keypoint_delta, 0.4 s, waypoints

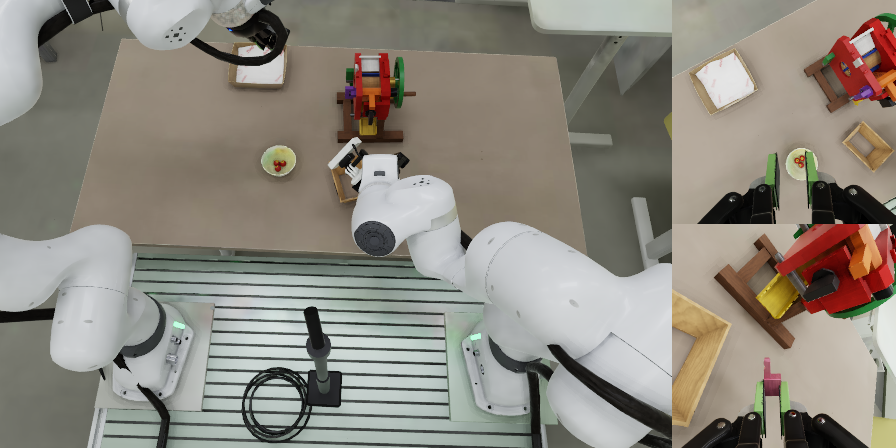R 123 975 550, 15 63 76, 62 -66 42, 14. L -119 745 679, 21 92 33, 90 -5 -44, 28. Camera 1076, 1 92 38, 100 -1 0

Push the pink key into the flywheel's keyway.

R584519550508410555479419535 L500500500496500502504500498
